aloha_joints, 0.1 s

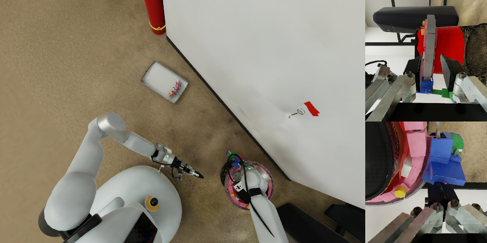R joints 42 59 -101 87 -29 19 -43, 530 -182 270, 22 -5 -97, 2 100 -4, 0. L joints 20 -57 76 -76 49 6 -48, 302 -99 234, 37 -93 -4, -4 3 -100, 29. Camera 382 164 1267, 4 5 -100, 76 -65 0
[0.342, -0.995, 1.323, -1.319, 0.847, 0.102, -0.840, 0.30, 0.733, 1.033, -1.762, 1.511, -0.509, 0.331, -0.747, 0.00]

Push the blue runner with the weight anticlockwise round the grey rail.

[0.342, -0.995, 1.323, -1.319, 0.847, 0.102, -0.840, 0.31, 0.753, 1.027, -1.792, 1.613, -0.492, 0.257, -0.765, 0.00]
